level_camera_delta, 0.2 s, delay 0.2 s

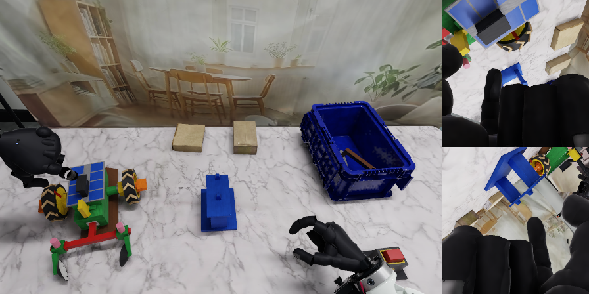R 169 591 260, -100 5 -5, 5 3 -100, 31, tips -18 -136 198, -6 -170 192, -30 -137 94, -13 -136 82, 2 -128 80. L -370 500 372, -2 100 -3, 92 3 39, 38, tips -39 142 188, -27 181 184, -29 139 86, -18 136 76, 1 130 70. Camera 715, 0 73 68, 100 0 0

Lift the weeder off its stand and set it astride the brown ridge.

R500500500500500500503t501499500i500500500 L496490499501500500504
